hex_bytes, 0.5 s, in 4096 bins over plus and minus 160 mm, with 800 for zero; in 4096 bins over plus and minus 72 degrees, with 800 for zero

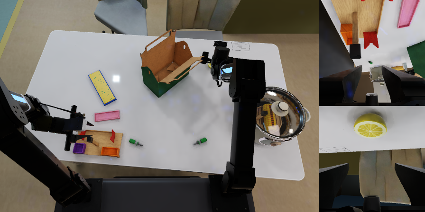R 300 824 642, 20 58 79, -97 0 25, 79. L -278 742 218, 71 71 5, 2 -10 99, 40. Camera 912, 0 92 40, 100 0 0

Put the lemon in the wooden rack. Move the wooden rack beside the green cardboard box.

8008008008008008000D68B573C75187F8157E582B
